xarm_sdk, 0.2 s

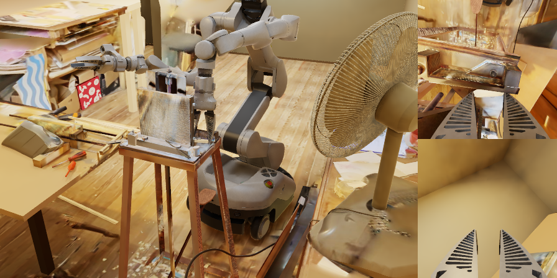R 746 -454 327, 96 -20 21, -2 -78 -62, 48. L 710 196 125, 26 10 -96, -35 94 1, 60. Base. Camera 1824 1001 825, -73 -51 -46, -57 82 0
right.set_servo_cartesian([745.9, -453.8, 327.4, -71.0, -49.0, -116.3])
right.set_gripper_position(343)
left.set_servo_cartesian([709.9, 195.9, 124.8, 179.7, 16.5, -159.5])
left.set_gripper_position(428)
base.move(0.0, 0.0, 0.0)

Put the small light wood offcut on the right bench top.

right.set_servo_cartesian([745.9, -453.8, 327.5, -70.9, -49.0, -116.3])
right.set_gripper_position(348)
left.set_servo_cartesian([709.2, 198.6, 132.3, 179.7, 16.4, -159.4])
left.set_gripper_position(419)
